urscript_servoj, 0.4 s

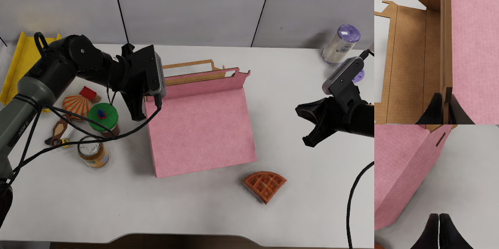R joints -15 77 -50 50 53 -86, 323 -248 233, 48 52 -71, 73 -68 0, 0. L joints -20 101 -84 -34 58 74, 366 68 241, 18 -56 -81, -98 -19 -9, 2. Camera 10 5 863, 40 -1 -91, 0 -100 1
servoj([-0.2691, 1.3474, -0.8766, 0.8759, 0.9244, -1.5092]) # right
rq_move(255) # right
servoj([-0.3545, 1.7653, -1.4624, -0.5975, 1.0110, 1.2987]) # left
rq_move(249) # left

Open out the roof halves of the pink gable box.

servoj([-0.2618, 1.3467, -0.8680, 0.8770, 0.9153, -1.5040]) # right
servoj([-0.2823, 1.5946, -1.3387, -0.7114, 0.9889, 1.6035]) # left
rq_move(255) # left
